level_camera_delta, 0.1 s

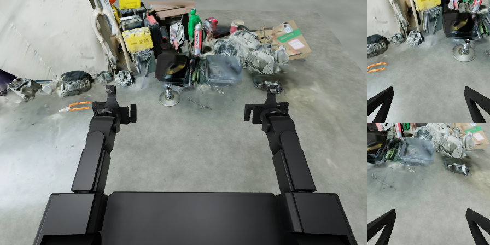R 300 513 395, 10 53 84, 99 -13 -4, 99. L -253 510 395, -9 52 85, 99 15 1, 99. Base. Camera 780, 0 85 53, 100 0 0

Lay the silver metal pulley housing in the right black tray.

L500500500500500500501 B510501503
